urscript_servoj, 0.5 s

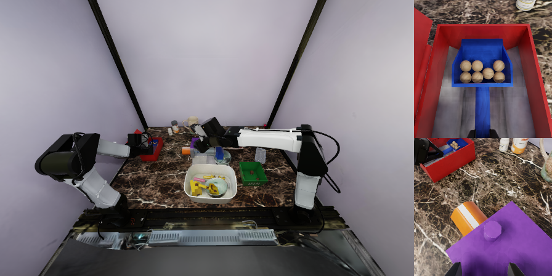R joints 61 110 92 -21 9 6, 299 62 197, 52 59 -62, 75 -66 0, 41. L joints 2 93 38 14 1 1, 406 409 53, 75 1 -67, 1 -100 0, 12. Camera -170 14 643, 76 -1 -65, -1 -100 0
servoj([1.0562, 1.9167, 1.6142, -0.3627, 0.1507, 0.1065]) # right
rq_move(144) # right
servoj([0.0367, 1.6253, 0.6677, 0.2378, 0.0119, 0.0195]) # left
rq_move(221) # left

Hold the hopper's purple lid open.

servoj([1.0427, 1.9975, 1.7091, -0.3174, 0.1530, 0.0946]) # right
rq_move(146) # right
servoj([0.0418, 1.5746, 0.6426, 0.2556, 0.0235, 0.0272]) # left
rq_move(254) # left
